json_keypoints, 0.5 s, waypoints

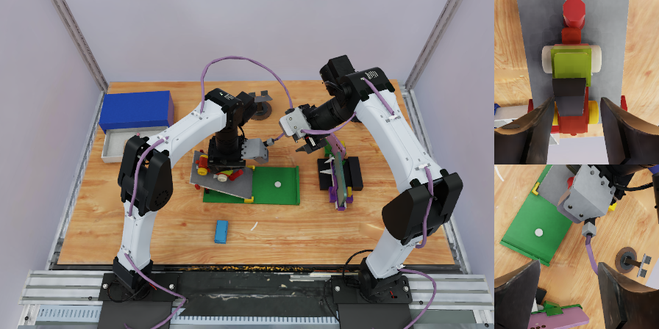R 302 -96 269, -5 71 -70, 80 45 40, 57. L 319 108 121, -4 3 -100, -100 5 4, 42. Camera -196 -4 958, 52 2 -85, 1 -100 -2
{"right": {"points": [308.3, -181.7, 352.7, 271.5, -113.3, 253.6, 332.6, -78.8, 284.3]}, "left": {"points": [324.1, 104.9, 240.5, 288.1, 109.8, 122.0, 350.4, 106.4, 119.4]}}

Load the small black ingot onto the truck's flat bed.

{"right": {"points": [308.3, -181.8, 352.9, 271.3, -113.6, 253.5, 332.9, -78.7, 284.6]}, "left": {"points": [327.3, 99.4, 277.6, 293.2, 101.0, 158.3, 356.2, 98.1, 156.9]}}
